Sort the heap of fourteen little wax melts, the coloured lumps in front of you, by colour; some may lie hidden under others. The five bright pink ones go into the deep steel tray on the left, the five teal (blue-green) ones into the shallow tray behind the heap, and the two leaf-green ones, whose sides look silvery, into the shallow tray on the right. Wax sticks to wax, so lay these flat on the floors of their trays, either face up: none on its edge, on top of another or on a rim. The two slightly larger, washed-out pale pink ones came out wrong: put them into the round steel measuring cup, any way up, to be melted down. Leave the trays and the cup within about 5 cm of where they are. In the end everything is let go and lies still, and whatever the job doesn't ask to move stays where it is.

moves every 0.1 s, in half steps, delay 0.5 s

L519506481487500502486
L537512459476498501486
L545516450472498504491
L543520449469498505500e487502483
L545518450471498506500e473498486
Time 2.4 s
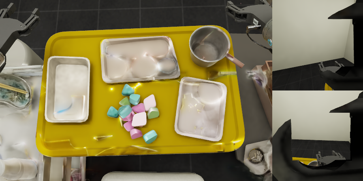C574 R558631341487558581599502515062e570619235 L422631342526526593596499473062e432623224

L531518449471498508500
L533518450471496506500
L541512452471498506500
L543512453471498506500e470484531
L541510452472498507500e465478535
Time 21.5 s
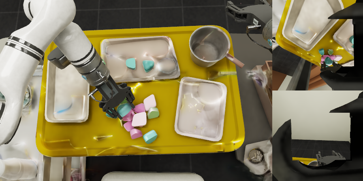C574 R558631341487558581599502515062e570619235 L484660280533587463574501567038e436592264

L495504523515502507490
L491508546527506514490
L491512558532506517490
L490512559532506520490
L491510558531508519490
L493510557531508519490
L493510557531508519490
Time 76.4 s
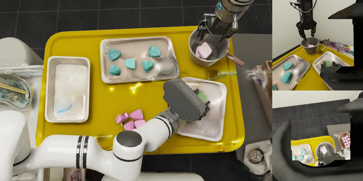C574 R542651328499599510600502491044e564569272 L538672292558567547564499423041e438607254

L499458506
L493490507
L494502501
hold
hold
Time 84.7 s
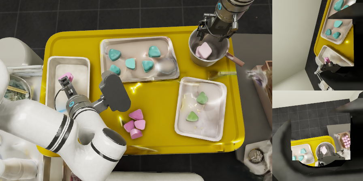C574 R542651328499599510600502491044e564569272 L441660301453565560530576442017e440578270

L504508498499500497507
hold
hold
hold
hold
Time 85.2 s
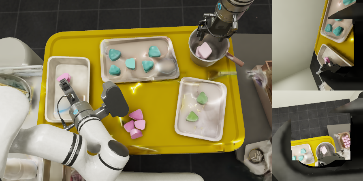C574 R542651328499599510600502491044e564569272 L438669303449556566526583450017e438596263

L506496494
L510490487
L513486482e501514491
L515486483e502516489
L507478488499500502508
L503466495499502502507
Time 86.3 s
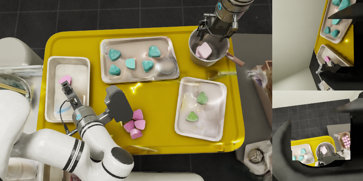C574 R542651328499599510600502491044e564569272 L441665299450557566527582450028e439598261

hold
L513474494497498493500
L525448490497494486500
L531458491496488479526
L536486487492486474526
L540504485492484471516
L540510485492482471500e504478512
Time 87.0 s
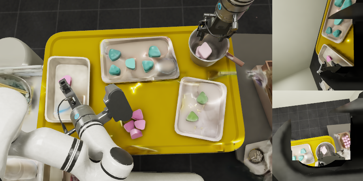C574 R542651328499599510600502491044e564569272 L441662299450557565528582450030e438596262

L542514481490482470500e505474515
L542510486491482473500
L540512485490480475500
L542514481488480474500
L543516479488478474500e500484507
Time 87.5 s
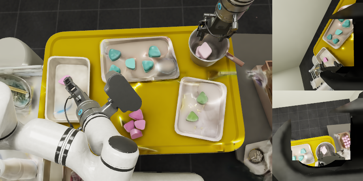C574 R542651328499599510600502491044e564569272 L451657296457571556552570451056e438593264

L543516479487478476500e501478510
L543510487487478476500
L542512486487476476500
L541514483486476477500
L544514478485476479500
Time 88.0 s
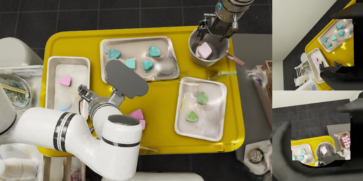C574 R542651328499599510600502491044e564569272 L463660291468585542576549457056e438591265

L546514479483476478500e504500500
L546514479482476480500e503500499
L539510486484478483500
L534510486488482485500
L530510486488484488500
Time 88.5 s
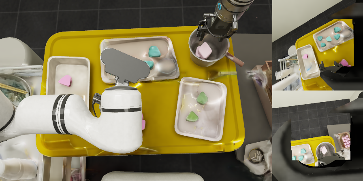C574 R542651328499599510600502491044e564569272 L474663287481595525592526471056e439590266

L517506492493490493500
L513504494494494494500
L514506492494492494500
L516506493493492496500
L516504493493492496500
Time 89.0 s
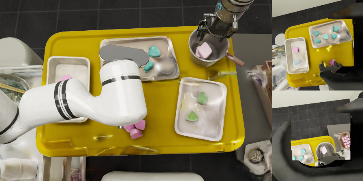C574 R542651328499599510600502491044e564569272 L484666283493599510599508488056e440591265

L516504493494492494500
L516504493494492494500
L510504495496494495500
L506502499
hold
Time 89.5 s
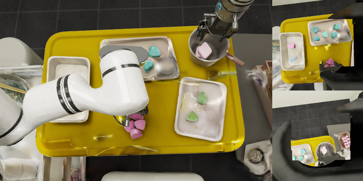C574 R542651328499599510600502491044e564569272 L488667281497600504600503496056e441592265

hold
hold
L501512498
L501524498
L501524498
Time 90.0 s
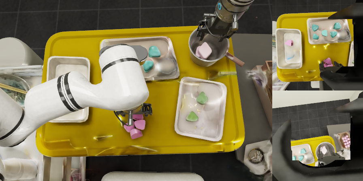C574 R542651328499599510600502491044e564569272 L490667280500600500600500500056e441593264

L502520501
L500520500
L500520500
L500512500500502500460
L499504502500502500460
L499500502500500500460
L499500502500500500460
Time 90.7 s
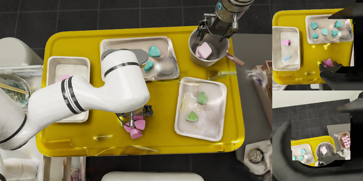C574 R542651328499599510600502491044e564569272 L491672280500600500600500500056e441595263

L499500502500500500460
L499500502500500500460
L499476502
L499450502
L499438502
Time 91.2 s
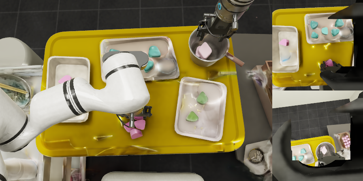C574 R542651328499599510600502491044e564569272 L491674280501600500600499500041e442595263

L497440501
L497464501e499472513
L496490502e498484508
hold
hold
hold
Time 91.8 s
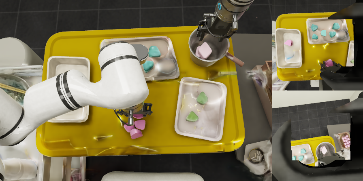C574 R542651328499599510600502491044e564569272 L491664280501600500600499500041e442592265

hold
L475500503500488500490
L446500507500474500490
L430500511499470502490
L430500511501470503490
L434500509501470503490
L433500510499470502490
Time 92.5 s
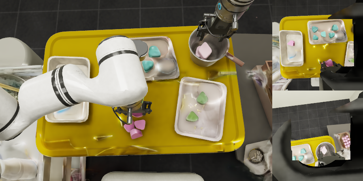C574 R542651328499599510600502491044e564569272 L490662280501600500600499501041e440589266

L432500512500470500490
L431502509500470500490
L430502507499470502490
L432500508499470502490
L432500508500470500490
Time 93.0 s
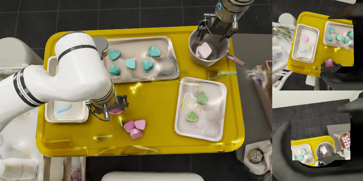C574 R542651328499599510600502491044e564569272 L475662282500600500596500527041e428591263

L432500508500470500490
L436510508500470500490
L441520508500470500490
L457536504499480502490
L475548503501492503490e489510484
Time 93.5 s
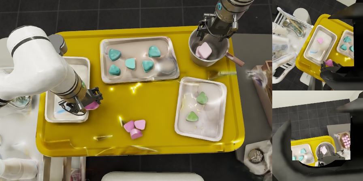C574 R542651328499599510600502491044e564569272 L458662285501600500586500552041e416591257

L493544500e496510488
L499534502
L502520501501500498514
L502506497498500499511
L500500500500500500509
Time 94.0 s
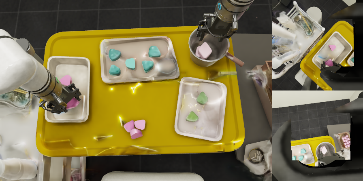C574 R542651328499599510600502491044e564569272 L445667287500600500572500569041e408592251

hold
hold
hold
hold
L501454498
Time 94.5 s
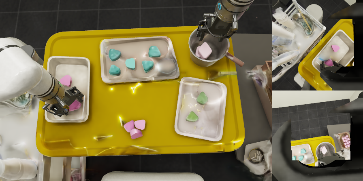C574 R542651328499599510600502491044e564569272 L444673287500600500572500569051e408594250

L501408498
L495436504
L493482500
L498500496
hold
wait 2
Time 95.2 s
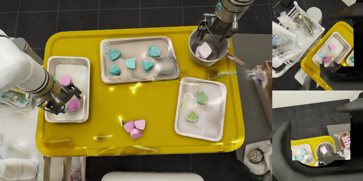C574 R542651328499599510600502491044e564569272 L445662287501600501572499569051e407590251

L517502496e512504507
L567508490498500499500e542514523
L628514478e581526540
L665514460498506496500e609532544
L667510445499510497500e618528537
L638506444500510500500e607520524
L589502458502510501500e573514512
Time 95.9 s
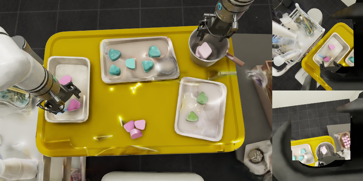C574 R542651328499599510600502491044e564569272 L447662286500600500571500570051e410590253

L538502481e531506503
L509500496
hold
hold
hold
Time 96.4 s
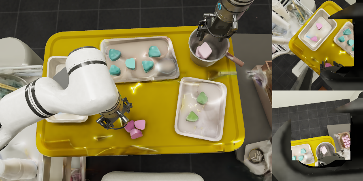C574 R542651328499599510600502491044e564569272 L481664276500600500573500568051e432595262

L502520501
L502538501
L504538498
L504528498
L504524498
L503522499
L503514499499500497460
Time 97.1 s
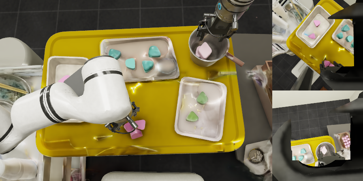C574 R542651328499599510600502491044e564569272 L484667275499600500575500567051e436597262

L503504499499500497460
L502500501500500500462
L502500501500500500469
L501500498500500500469
L501500498500500500469
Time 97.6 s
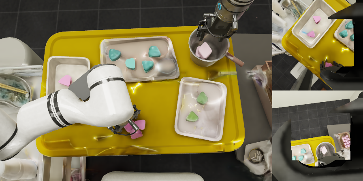C574 R542651328499599510600502491044e564569272 L484674274499600500574500567045e436600259

L501476498
L500450500
L499440502
L496440502
L497464501
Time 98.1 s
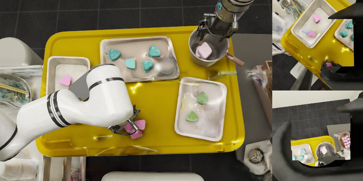C574 R542651328499599510600502491044e564569272 L484674274500600500574500567032e436599260

L496490502e495486509
Le492490505
hold
hold
hold
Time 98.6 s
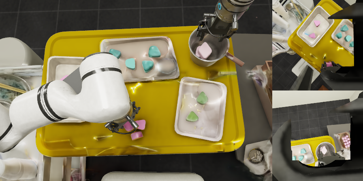C574 R542651328499599510600502491044e564569272 L485662274500600500574500567032e436595262

hold
L479496515500498500490
L456492529500494500490
L441496539500492500490
L442500537500492500490
L442502537500490500490
L442502537500492500490
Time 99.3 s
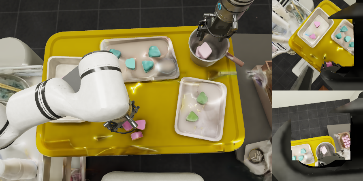C574 R542651328499599510600502491044e564569272 L484662275500600500575500567032e435593263

L439502538500492500490
L442502537500492500490
L442502537500492500490
L443500535500492500490
L440500536500490500490
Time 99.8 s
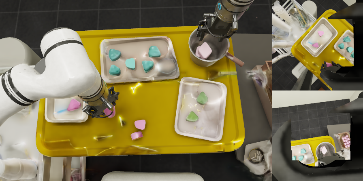C574 R542651328499599510600502491044e564569272 L470661284500600500571500571032e425591262

L442502537500492500490
L445510537500492500490
L449516534500492500490
L463534522
L477550514
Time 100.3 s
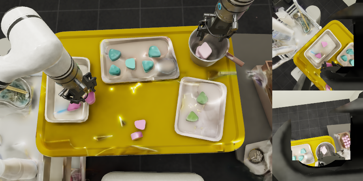C574 R542651328499599510600502491044e564569272 L456661293500600500566500575032e418588260

L493548503
L500538500
L501520498500500500514
L499508497500500500511
L500502500500500500508
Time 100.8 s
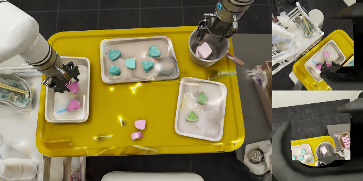C574 R542651328499599510600502491044e564569272 L444666301500600500562500578032e415587259

hold
hold
hold
L500470500500500500505
L500438500500500500505
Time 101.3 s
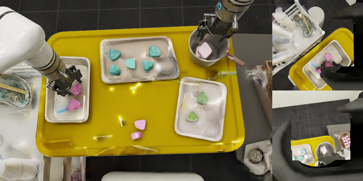C574 R542651328499599510600502491044e564569272 L443673301500600500562500579041e415590258

L498422503
L496424500
L496454500
L496486500
hold
hold
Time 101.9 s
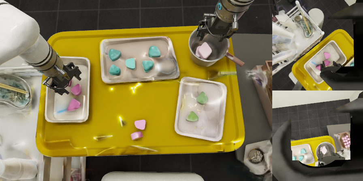C574 R542651328499599510600502491044e564569272 L444665301501600500562500579046e415587259

L529510483493506496500e513506506
L604530437475522480500e545526514
L687542382457540462500e582546520
L723536343448548454500e604552517
L701516337451546458500e604546510
L629502382467532473500e573530500
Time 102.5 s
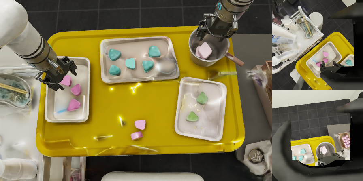C574 R542651328499599510600502491044e564569272 L444658301501600499562500578046e415584260

L552498445486514489500e532514498
L508500486
hold
hold
hold
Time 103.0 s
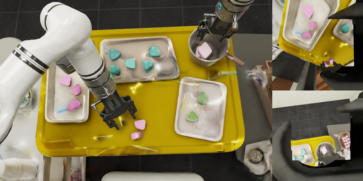C574 R542651328499599510600502491044e564569272 L486664271524589461585501553046e433592263

L507498507513502506500
L512496515526506511500
L514502520534508514500
L511508521534508516500
L511512516534508516500
L512514515534508516500
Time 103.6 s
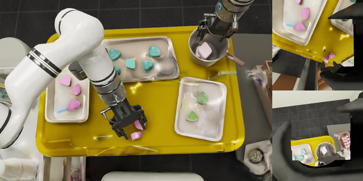C574 R542651328499599510600502491044e564569272 L490664267524588458587500550046e437594263

L510518511531510514500
L511520509529510513500
L509522505516504508500
L507524500
L502526501
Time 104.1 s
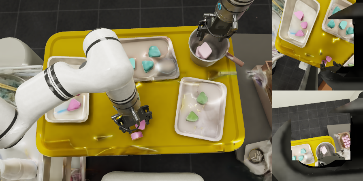C574 R542651328499599510600502491044e564569272 L493666271508598485589500545046e439594264

L503526499
L503516499500500500460e496496502
L501506498500500500460e497492505
L501498503501500498468
L499498502500500500470
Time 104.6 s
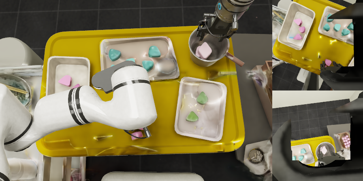C574 R542651328499599510600502491044e564569272 L494671273500600500591500541046e444595263

L500500500500500500470
L500500500500500500470
L500452500
L500404500
L497432505
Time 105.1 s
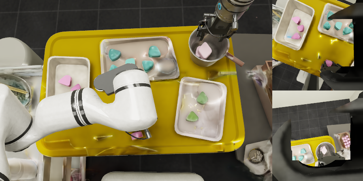C574 R542651328499599510600502491044e564569272 L494674273500600500591500540031e443595263

L495482504
hold
hold
hold
L470500507500492500490
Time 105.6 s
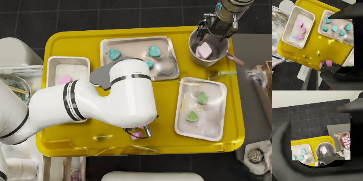C574 R542651328499599510600502491044e564569272 L495663273501600500591500541031e443591265

L443500517500482500490
L426502525499478502490
L427502523500478500490
L428500522500478500490
L428500522500478500490
L430500523500480500490
L430502523500480500490
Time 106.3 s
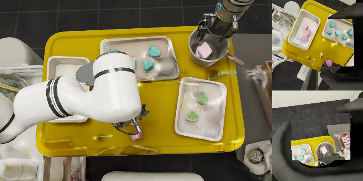C574 R542651328499599510600502491044e564569272 L487662275500600500588500547031e438591265

L430500523500478500490
L431500521500478500490
L431502521500478500490
L431502521500478500490
L430500523502478501490
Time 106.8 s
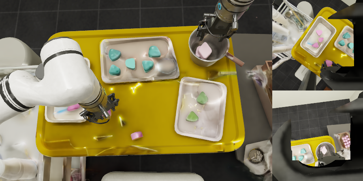C574 R542651328499599510600502491044e564569272 L470662280500600500578500563031e423591261

L430500523502480501490
L430504523500480500490
L431508521500478500490
L448528515500484500490
L462546512500490500490
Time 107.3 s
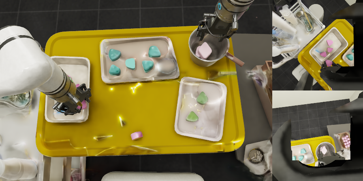C574 R542651328499599510600502491044e564569272 L452662286500600500564500577031e411589255

L482546506
L497538501
L504522500501500498514
L503508499500500500511
L501502503500500500508
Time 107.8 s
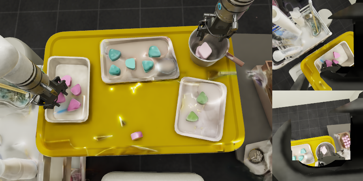C574 R542651328499599510600502491044e564569272 L436666291500600500552500586031e405588250

hold
hold
hold
L502472501500500500506
L502446501500500500506
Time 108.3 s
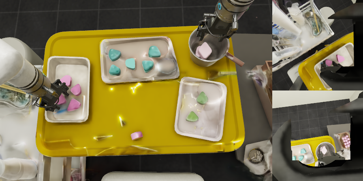C574 R542651328499599510600502491044e564569272 L435673291500600500550500587041e405591249

L497432501
L496434500
L494462501
L496488500
L497498498
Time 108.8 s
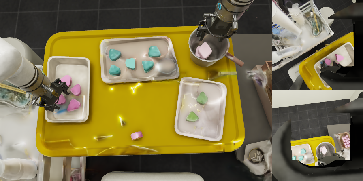C574 R542651328499599510600502491044e564569272 L436669291500600500550500587044e405590249

hold
hold
hold
hold
hold
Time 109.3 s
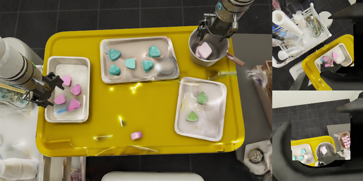C574 R542651328499599510600502491044e564569272 L435659291500600500550500587046e405585252

hold
L513504498499504497500e505504503
L548510494492514490500e525508517
L597516484481526481500e551514536
L637518471473536474500e578518548
L661518456469544470500e595520549
L667512438469548470500e606516546
L657506427471546471500e607512535
L632502426473542474500e598508525
L599500434478532482500e582504515
L562498456486520489500e552502506
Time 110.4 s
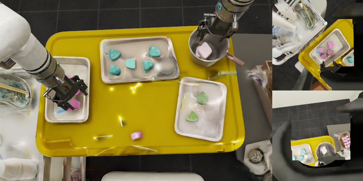C574 R542651328499599510600502491044e564569272 L455662287512598484567504574046e415587258

L526500481495508497500e522502502
L506500494
hold
hold
hold
